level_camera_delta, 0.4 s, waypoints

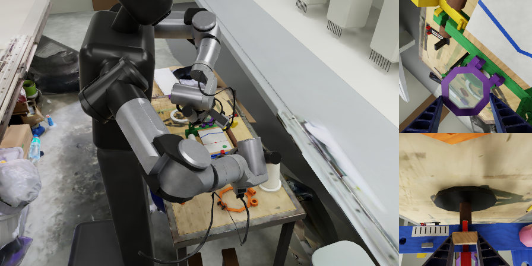R 81 817 888, -19 70 68, -96 0 -27, 26. L 18 759 1082, 18 74 65, -57 62 -54, 55. Camera 905, 0 62 79, 100 0 0

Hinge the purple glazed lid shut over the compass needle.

R500500500500500500474 L498502505487500496460
